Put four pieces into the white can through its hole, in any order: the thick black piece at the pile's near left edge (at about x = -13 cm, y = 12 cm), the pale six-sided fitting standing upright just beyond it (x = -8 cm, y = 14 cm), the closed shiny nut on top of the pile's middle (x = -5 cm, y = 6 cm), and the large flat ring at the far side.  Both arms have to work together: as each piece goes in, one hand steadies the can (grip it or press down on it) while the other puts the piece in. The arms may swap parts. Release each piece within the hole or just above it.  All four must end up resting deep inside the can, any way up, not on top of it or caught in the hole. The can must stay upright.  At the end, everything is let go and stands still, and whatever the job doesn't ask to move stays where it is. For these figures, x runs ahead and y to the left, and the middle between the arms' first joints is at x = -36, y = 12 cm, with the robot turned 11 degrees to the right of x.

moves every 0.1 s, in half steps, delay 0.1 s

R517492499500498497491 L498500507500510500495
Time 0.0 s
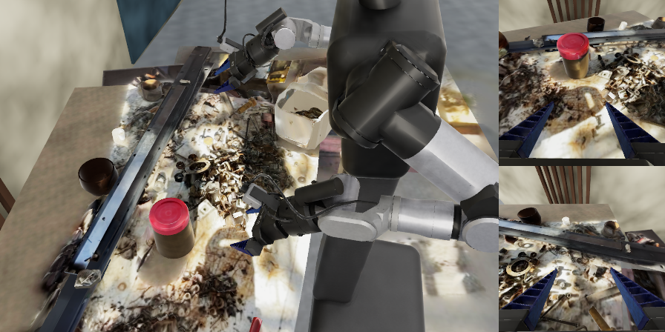C547 R469705541418557496496501600104e591658532 L492711398426561527535500594104e602643359

R534484498498496494491 L499500514499520498495
R560470500497496490477 L495500522496536498487
R577462499497494487481 L493502532496546498489
R594454498496490485466 L490502535494554499482
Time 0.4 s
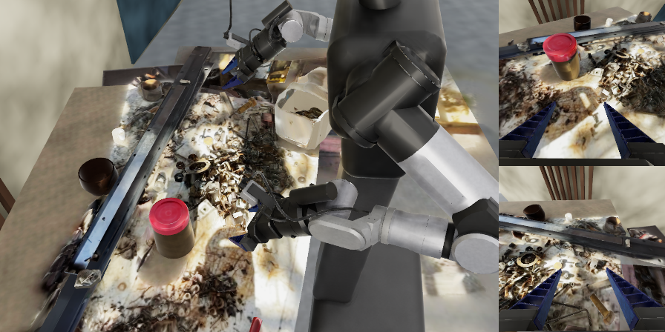C547 R478701541421561492493504600083e597653535 L492711402433563540552500586093e592642346

R606450496496490483475 L491500539496558498487
R610448498499490483463 L491500539496558498482
R608446496496490483474 L492502538494558499488
R614454499496490483468 L493508539494560499482
